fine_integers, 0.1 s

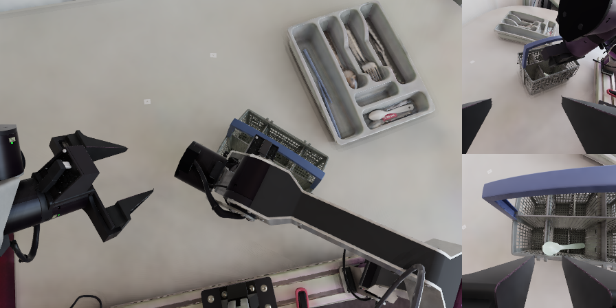R 261 -58 182, 33 -10 -94, -63 -76 -14, 33. L 273 125 293, 28 -65 -70, -92 -40 1, 87. Camera 151 -11 761, 25 -5 -97, -19 -98 0
26088,-5819,18167,-28785,10759,-5382,3303,27340,12471,29268,21447,-14010,8860,8700

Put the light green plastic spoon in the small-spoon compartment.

26049,-5279,17363,-28823,10775,-5409,3223,27347,12481,29255,21463,-13993,8860,8700
